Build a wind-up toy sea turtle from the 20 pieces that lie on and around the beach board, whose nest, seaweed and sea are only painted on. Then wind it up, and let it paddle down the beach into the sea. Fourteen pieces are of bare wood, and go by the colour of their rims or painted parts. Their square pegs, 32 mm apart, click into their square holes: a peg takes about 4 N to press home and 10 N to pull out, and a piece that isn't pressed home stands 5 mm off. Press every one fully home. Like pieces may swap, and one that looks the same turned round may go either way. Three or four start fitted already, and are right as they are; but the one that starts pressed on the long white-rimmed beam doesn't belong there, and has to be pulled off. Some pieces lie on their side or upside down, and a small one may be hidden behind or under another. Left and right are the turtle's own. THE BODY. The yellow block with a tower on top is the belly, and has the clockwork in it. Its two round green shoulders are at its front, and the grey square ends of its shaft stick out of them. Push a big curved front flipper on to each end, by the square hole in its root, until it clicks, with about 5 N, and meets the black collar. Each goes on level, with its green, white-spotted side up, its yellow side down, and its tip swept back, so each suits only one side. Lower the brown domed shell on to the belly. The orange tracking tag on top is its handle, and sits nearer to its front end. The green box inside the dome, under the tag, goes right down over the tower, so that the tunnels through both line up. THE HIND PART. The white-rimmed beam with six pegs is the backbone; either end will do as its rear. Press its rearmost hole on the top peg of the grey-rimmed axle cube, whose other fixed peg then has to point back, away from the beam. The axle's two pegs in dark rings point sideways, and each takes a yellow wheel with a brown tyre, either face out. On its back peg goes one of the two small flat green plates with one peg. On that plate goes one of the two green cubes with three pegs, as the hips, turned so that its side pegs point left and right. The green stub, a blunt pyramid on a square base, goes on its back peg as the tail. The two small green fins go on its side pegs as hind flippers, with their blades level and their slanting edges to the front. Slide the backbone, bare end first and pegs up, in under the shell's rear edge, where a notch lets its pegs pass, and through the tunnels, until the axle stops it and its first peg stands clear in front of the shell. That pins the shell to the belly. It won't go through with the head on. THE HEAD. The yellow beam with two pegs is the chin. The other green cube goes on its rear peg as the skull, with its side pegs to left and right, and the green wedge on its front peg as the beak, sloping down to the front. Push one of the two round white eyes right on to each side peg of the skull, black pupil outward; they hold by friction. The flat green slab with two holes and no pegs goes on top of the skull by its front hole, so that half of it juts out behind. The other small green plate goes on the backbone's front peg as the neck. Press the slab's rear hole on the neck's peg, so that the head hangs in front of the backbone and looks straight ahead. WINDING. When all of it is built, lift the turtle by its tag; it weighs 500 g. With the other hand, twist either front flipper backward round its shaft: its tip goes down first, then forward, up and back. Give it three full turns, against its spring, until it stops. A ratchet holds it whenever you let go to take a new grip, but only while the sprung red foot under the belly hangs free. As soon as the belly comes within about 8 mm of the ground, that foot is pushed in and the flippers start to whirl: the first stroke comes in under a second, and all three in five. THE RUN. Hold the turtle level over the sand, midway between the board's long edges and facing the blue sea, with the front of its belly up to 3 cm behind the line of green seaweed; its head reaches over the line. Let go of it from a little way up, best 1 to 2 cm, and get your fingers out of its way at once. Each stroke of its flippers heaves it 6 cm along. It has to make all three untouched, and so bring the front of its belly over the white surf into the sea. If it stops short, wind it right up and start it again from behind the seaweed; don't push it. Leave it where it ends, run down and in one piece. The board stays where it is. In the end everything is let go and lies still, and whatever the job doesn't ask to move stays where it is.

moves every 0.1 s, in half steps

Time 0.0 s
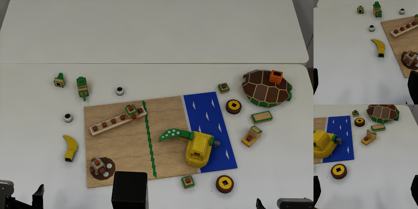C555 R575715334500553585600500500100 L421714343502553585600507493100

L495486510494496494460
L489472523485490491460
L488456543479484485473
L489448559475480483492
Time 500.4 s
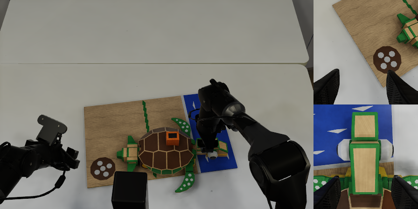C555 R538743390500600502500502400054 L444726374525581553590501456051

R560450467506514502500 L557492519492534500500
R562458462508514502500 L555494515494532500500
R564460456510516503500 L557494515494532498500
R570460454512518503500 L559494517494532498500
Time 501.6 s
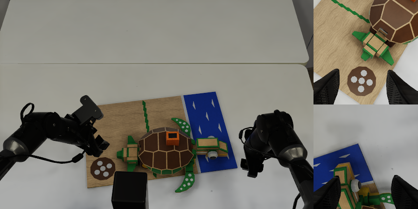C555 R564729368497598519476517405054 L466725382544584532562497422051

R543494448512516501500 L575496514500538492500
R534498458510514501500 L585496515499544490500
R521500475506508500500 L593498517501546488500
R511498489 L595498515503548488500
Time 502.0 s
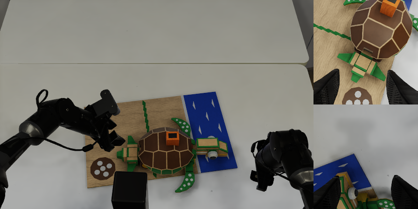C555 R569728362498597523469522407054 L478725386554582521542495410051

R504498498 L597498513505548486500
R504498500 L599500510505548484500
L595500509507544482500
L586502505505540482500
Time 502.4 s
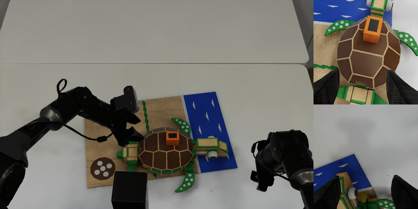C555 R569728361498597523469522407054 L493726389564576510519497402051

R502498500 L568500500505532486500
L556504501503522488500
L548506503503516490500
L542508504504510492500
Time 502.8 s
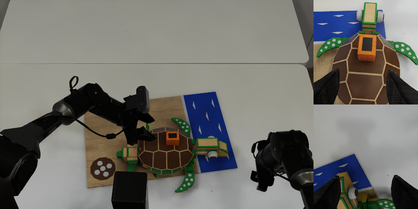C555 R569728361498597524469522407054 L501727390569573504507499400051

L538506504504508494500
L532504504502506494500
L524500505502504494500
L520502503
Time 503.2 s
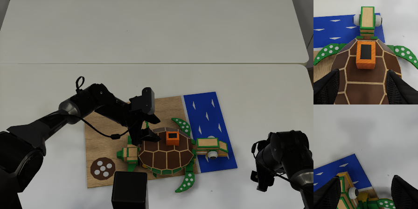C555 R569728361498597524469522408054 L504729390570572502503500400051

L522504501
L522506501
L518504501
L514500501
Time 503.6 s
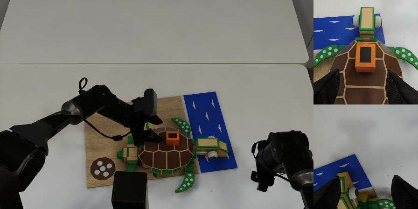C555 R569728361498597524469522408054 L505730390570571502503500400051

L512498501
L512498501
L510498497
L504498494498502500500
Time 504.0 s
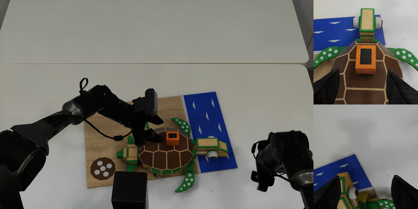C555 R569728361498597524469522408054 L506730390570571502503500400051

L502498494
L502498494
L502498498
L502498496
L502498496
L502498496
L502498496
L502498496
L502498496
L502498496
hold
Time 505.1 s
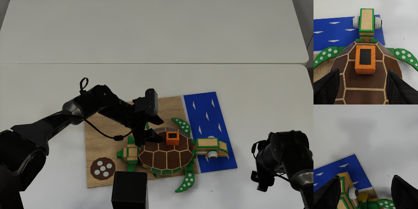C555 R569728361498597524469522408054 L506730390570571502503500400051

hold
hold
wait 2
L520516503502500498500
L536530506
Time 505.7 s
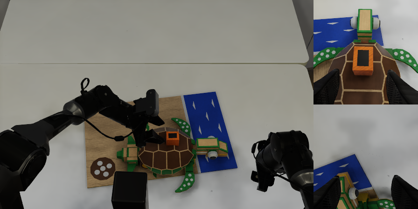C555 R569728361498597524469522408054 L508731389570571500501499400051

L544536508
L533528510
L527522511
L525520511
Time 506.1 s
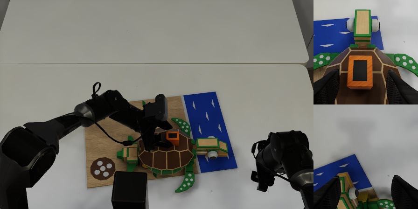C555 R569728361498597524469522408054 L513736389570571500501499400051

L523520511
L521520509
L514514507
L514512507
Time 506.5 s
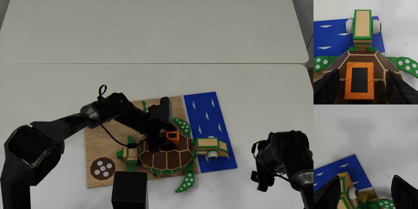C555 R569728361498597524469522408054 L516738389570571500501499400051

L515512509
L515514509
L510510507
L506506508
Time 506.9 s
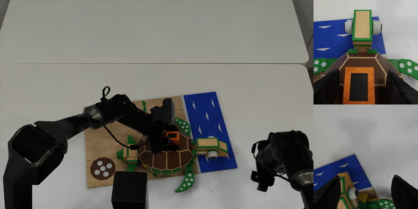C555 R569728361498597524469522408054 L517740389570571500501499400051

L500504504
L498502502
L498504502500498500460
L496504502500498500460
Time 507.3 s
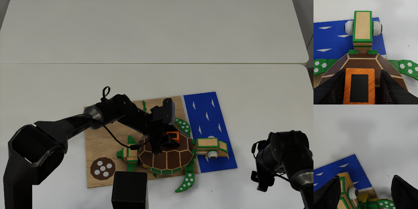C555 R569728361498597524469522408054 L518740389571571500501500400032

L496504502500498500464
L496504502500498500473
L496504502500498500473
L498504502500498500473
L496504502
L496504502
L498504502
L498504502
L496504502
L496504502
L496504502
L496504502
L498504502
L498504502
L496504500
L498504500
L498504500
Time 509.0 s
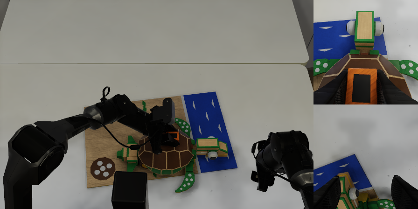C555 R570728361498597524469522408054 L517740390571571501501500400028

R489512521506492500540 L498488500
R478524543514484499540 L498472498502500498490
R468530564522478499530 L494458502
R458532574528472498511 L492446506502498498490
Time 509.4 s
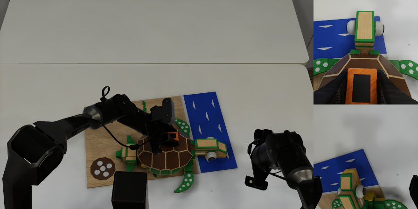C555 R567731368496595532475531408097 L517739389570572500501499400028

R464526564524476499500 L494442508
R457524562526476499500 L483434525502488494490
R449524563528474500500 L472424542502480492490
R457520550524478501500 L474426542502480492490
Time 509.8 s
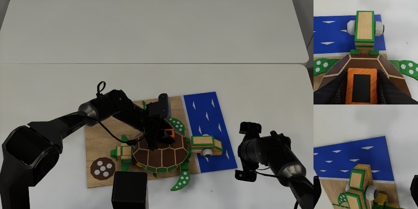C555 R560735378492589546487545411098 L513736391568573501506496400028

R455516549526478501500 L463430552502474492490
R447516547526476501500 L451436559500470492490
R450514543524478501500 L455440553500470492490
R446512539526478503500 L449442553497468490490
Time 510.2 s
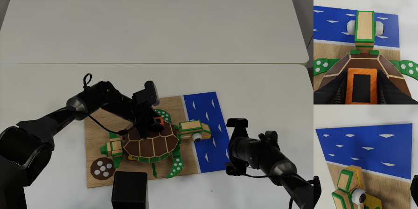C555 R553737385485581557498557418098 L505732399567573509521492403028

R442512537528478504500 L441442555497466490490
R448510531524480503500 L449444547497470490490
R446506529526480503500 L444444545498468492490
R441504527528478502500 L439444548498466492490
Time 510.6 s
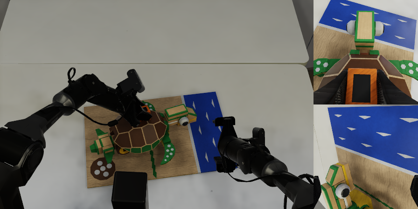C555 R544739390477572566505568427098 L495729406566573517538488408028

R447504523526480503500 L446446541499470490490
R443500517528478506500 L442444541499468490490
R435498514532474506500 L434442542499466490490
R446498509526480505500 L450446533501472490490
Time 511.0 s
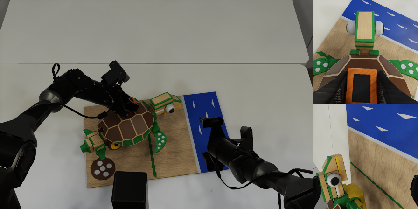C555 R535739393467560573511579440098 L485725412564573525552483416028

R444492503528480504500 L463450526504478492490
R438490499532478506500 L471454522504482492490
R431486492538474508500 L485458515506488494490
R429480486543474510500 L493460510508492494490
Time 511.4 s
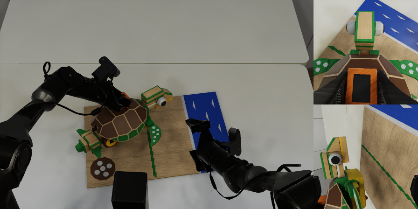C555 R526738392455545577515589457098 L480724414562573528558481421028

R435474478543476512500 L496462508508494494490
R445474475539478510500 L498462508508496494490
R459478480531484508500 L501462510508496494490
R465480492524488507500 L503460512510496493490
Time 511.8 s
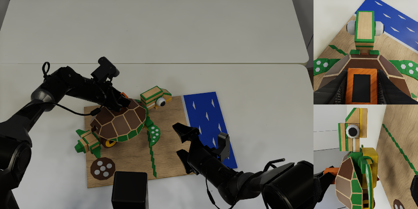C555 R517734388444527578513596476098 L480724413562573528558481421028

R470484500518492505500 L503460514510496493490
R472486504516494505500 L503460516510496493490
R474486507514496503500 L503458516510494493490
R478486509512496503500 L503458518510494493490
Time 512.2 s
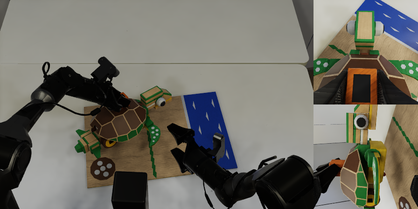C555 R513733388440520577512598484098 L480724413562573528558481421028

R483490513508498502500 L503458518510494493490
R485494517506500502500 L503458518512496493490
R485496517 L503458516512496493490
R489496513 L503460516512496493490
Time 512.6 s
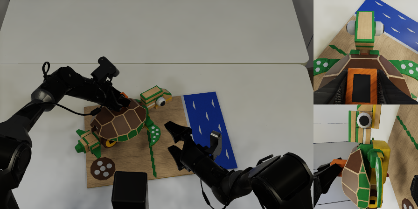C555 R511733389439519577511598485098 L480724414562573528558481421028

R492496508 L503460516512496493490
R494494506 L503460516510496493490
R496494506 L503460518510496493490
R498496506 L503460516510494493490
R502496504502502500500 L503460516512496493490
R500496504 L503460516512496493490
R500498504 L503460516512496493490
R498496504 L503460516510494493490
R498496502 L503460516510494493490
R498496504 L503460516510496493490
R500498504 L503460516510496493490
R500498504 L503460516510496493490
R498496502 L503460516512496493490
R498496504 L503460516512496493490
R500498504 L503460516510496493490
R500496504 L503460516510494493490
R498496502 L503460516510494493490
R498496504 L503460516510496493490
R500500500500500500500 L500500500500500500490
hold
L500494502
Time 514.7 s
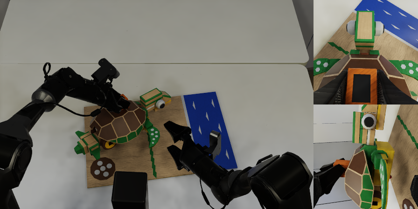C555 R511733389439518577510598485098 L480727413561575526558480421028

L502484504
L502480506504498498490
L500494502502500500490
L500498500500500500490
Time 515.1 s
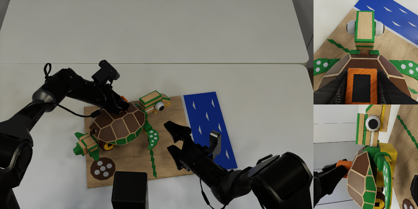C555 R511733389439518577510598485098 L479728413560575525558480421028

L502496502
L502492502
L502488504
L502486504
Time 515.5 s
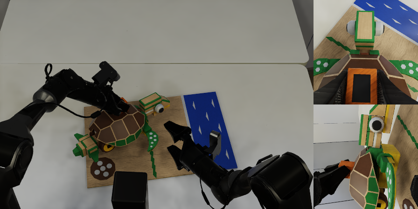C555 R511733389439518577511598485098 L479729412560576524558480421028

L502486504
L502486504
L502486504
L502484504
L502486504
L502486504
L502486504
L502486504
L502486504
L502486504
L502486504
L502488504
L502488502
L502492502
L502494502
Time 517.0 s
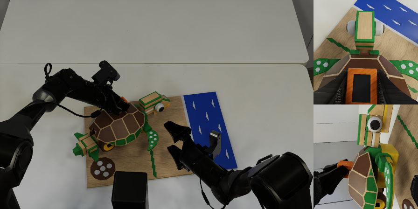C555 R511733389439518577511598485098 L479728412560576525558480421028

L502494502
L502494502
L502496502
L502496502
L502496502
L502496502
L502496502
L502496502
L500496502
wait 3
R500498504 L502478508506498496490
R500496506502502500500 L503462514510496493490
R500496508 L505454518512494491490
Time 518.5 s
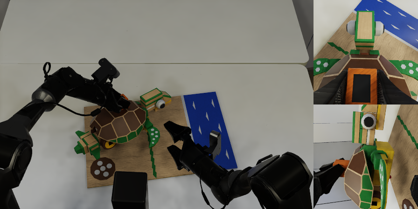C555 R511733389440518577511598485098 L480725413562574527558480421028

R500494508504504502500 L503458520512494491490
R498496506 L501466518510494493490
R498496506 L499474518510496495490
R498498504 L497478516508496496490
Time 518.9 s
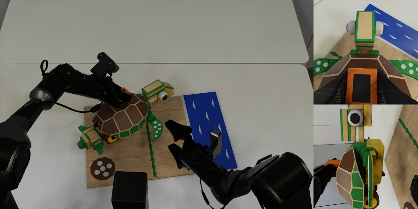C555 R511732390441517579510599486098 L481720415564570531558481421028

R498500504 L497478516508496496490
R498500504 L497484514508496498490
R498500504 L497488510506496500490
R498500502 L496498508504498502490
